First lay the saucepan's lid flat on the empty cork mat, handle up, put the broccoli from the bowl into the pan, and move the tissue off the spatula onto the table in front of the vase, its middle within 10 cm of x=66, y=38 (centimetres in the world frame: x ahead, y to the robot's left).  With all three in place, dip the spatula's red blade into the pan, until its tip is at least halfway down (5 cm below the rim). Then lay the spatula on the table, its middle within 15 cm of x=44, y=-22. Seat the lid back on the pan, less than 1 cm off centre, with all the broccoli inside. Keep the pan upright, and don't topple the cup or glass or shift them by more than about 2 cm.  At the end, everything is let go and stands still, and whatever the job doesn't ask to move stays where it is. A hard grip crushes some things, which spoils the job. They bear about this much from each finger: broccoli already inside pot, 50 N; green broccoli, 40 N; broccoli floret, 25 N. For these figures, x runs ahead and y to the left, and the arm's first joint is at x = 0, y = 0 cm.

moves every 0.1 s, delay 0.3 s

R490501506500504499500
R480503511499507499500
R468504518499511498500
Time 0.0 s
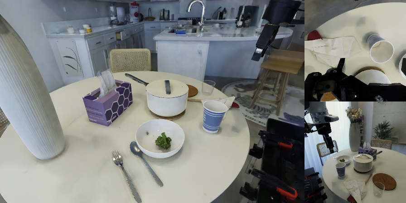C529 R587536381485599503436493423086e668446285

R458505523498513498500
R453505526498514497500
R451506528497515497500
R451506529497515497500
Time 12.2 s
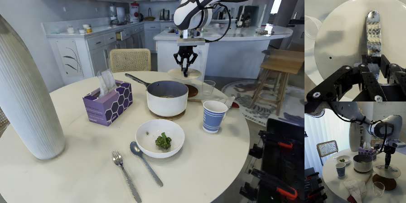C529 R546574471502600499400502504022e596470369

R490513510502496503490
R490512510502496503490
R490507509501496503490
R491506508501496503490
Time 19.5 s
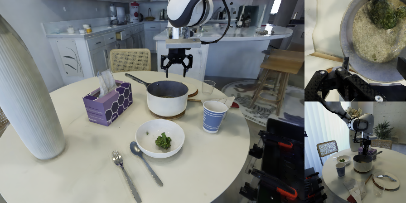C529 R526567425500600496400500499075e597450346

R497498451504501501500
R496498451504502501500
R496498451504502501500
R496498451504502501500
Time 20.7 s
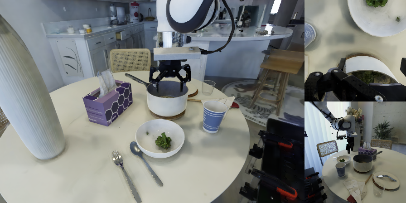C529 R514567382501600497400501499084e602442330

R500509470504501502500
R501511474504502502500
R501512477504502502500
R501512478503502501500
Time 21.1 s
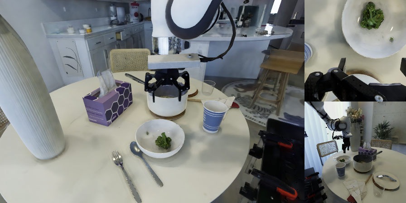C529 R511569368502600496400502499084e601441327

R501510482503501501500
R501511485503501501500
R501511488503501502500
R501512490503501502500
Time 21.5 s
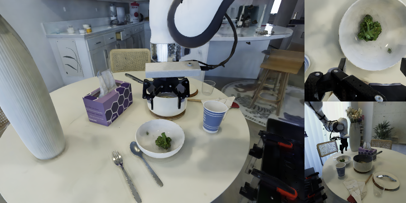C529 R510572361502600497400502499084e600441326

R501512491503501502500
R501512491503501501500
R501511491503501501500
R501511491503501501500
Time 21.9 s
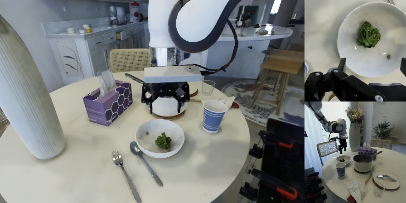C529 R509574358501600497400501499084e600441325

R501510492503501502500
R502508494503501502500
R503507496503501501500
R503505498503502501500
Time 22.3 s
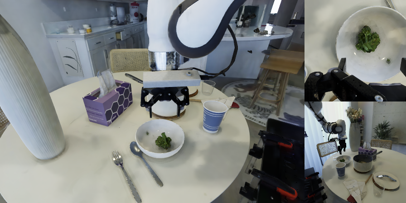C529 R508576355502600497400502499084e599442325

R503504498503501501500
R503504498503501501500
R503504498503501501500
R503504498503501501500
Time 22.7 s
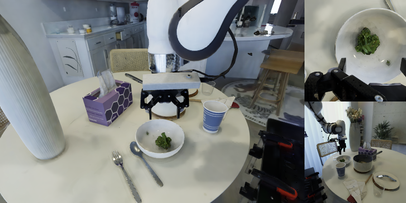C529 R508577355501600497400501499084e598442325

R503502499
R502500500
R502499501
R501497502
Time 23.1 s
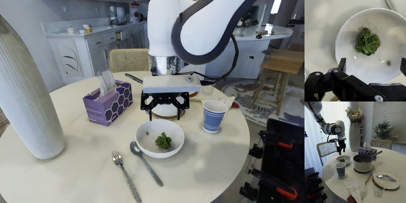C529 R508578354501600499400501500084e598442325

R501497502
R501497501
R501497501
R501498500
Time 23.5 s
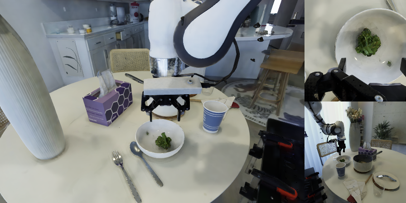C529 R508578354501600500400501500084e598442324

hold
hold
hold
hold
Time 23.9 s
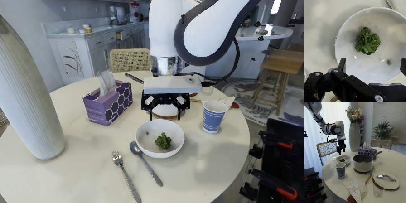C529 R508578354500600500400500501084e598442324

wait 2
R500510499499501500500
R499519498499503500500
R497530497499504500495
R494539496500506501495
R492545497500506501494
R491546498500505501500
R492536500500503500500
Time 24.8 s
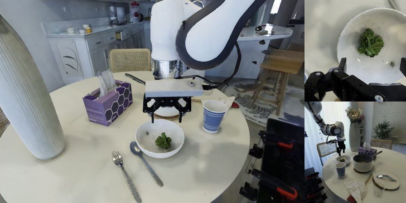C529 R510581354501600500400501502081e597443325

R492531501
R491526502
R490524503
R489522503
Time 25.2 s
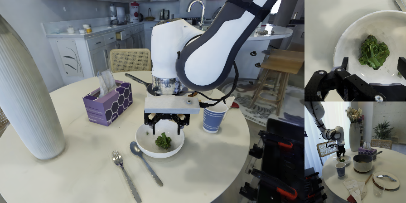C529 R510592352501600500400501506077e591446326

R489518503
R489517503
R489516503
R490517503
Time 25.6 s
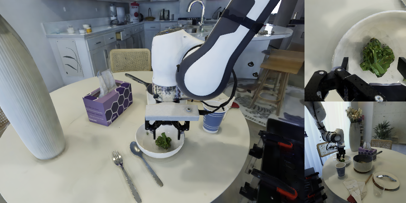C529 R510596352501600500400501506077e588448327

R490515503
R490515503
R490514503
R490512503500501501495
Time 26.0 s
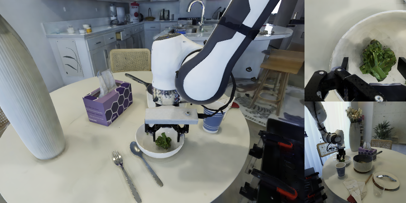C529 R510599352501600500400501506077e586450328

R490511503500501501495
R490509503
R491508503
R491508503
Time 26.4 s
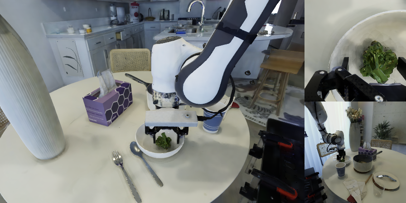C529 R510601352501600500400501506074e585451328

R491508503
R492508503
R494506502
R496504501
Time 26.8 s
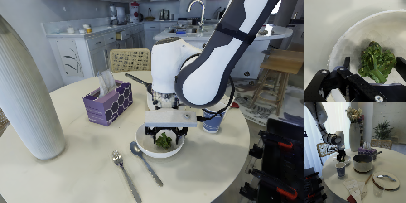C529 R509601352501600500400501506072e584451328

hold
R500499500500501500494
R501497500500500500494
R502497500500500500495
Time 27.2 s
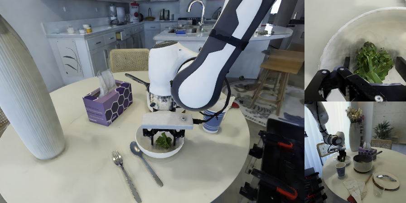C529 R507603353500600500400500507072e582453329

R502497500
R502498499
R502498499
R502498499
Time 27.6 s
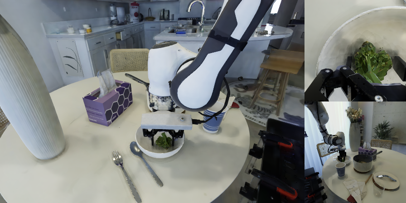C529 R507604353500600500400500507066e582453329

R502498499
R502498499
R502498499
R502498499500500500460
R502498499500500500460
R503499499500500500460
R503499499500500500460
R502500499500500500460
R501500500500500500460
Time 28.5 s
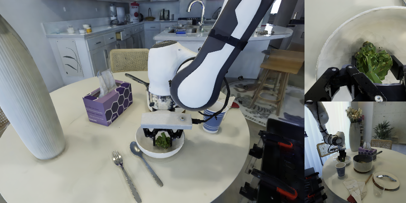C529 R507603353500600500400500507049e582453329

R500500500500500500460
hold
hold
hold
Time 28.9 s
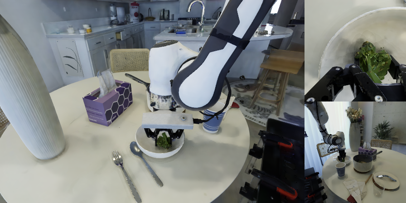C529 R508603353500600500400500507045e583452329

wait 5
R500487500
R500474500
R500453500
R503437499
R506427500
R508422502
R511430508
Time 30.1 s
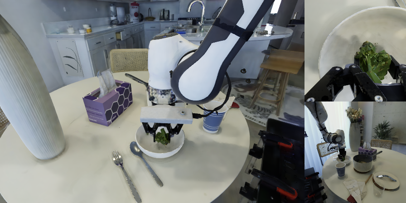C529 R506596354499600501400499507045e587450328

R512440514
R513455524498502498490
R512466531497504498490
R510477537497505498490
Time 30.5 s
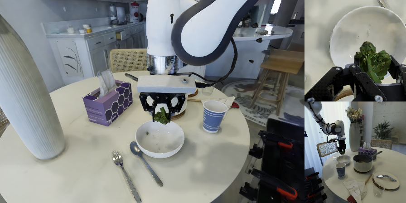C529 R506574355498600502400498508045e599442324

R507484541497506498490
R505490542497506498490
R504495543496505499490
R503499543496505499490
